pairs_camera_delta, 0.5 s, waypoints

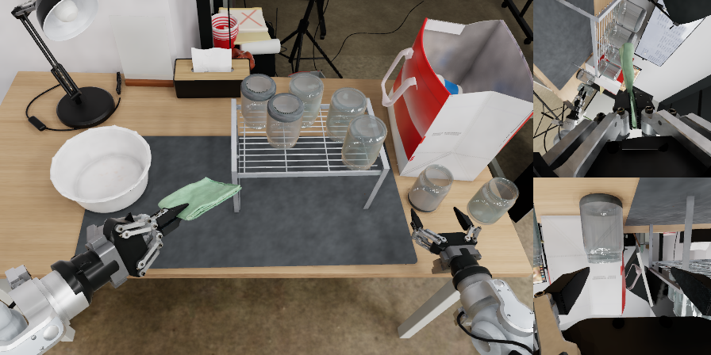R 368 68 892, -10 -68 73, -99 2 -12, 101. L -126 48 614, 66 -48 58, -24 -86 -44, 6. Camera 857, 4 -58 -81

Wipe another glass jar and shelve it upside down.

R: position x=+32 y=+1 z=+26 rotation rx=-0.1 ry=+0.6 rz=-1.6 grip=+1 | L: position x=+0 y=+0 z=+0 grip=-6
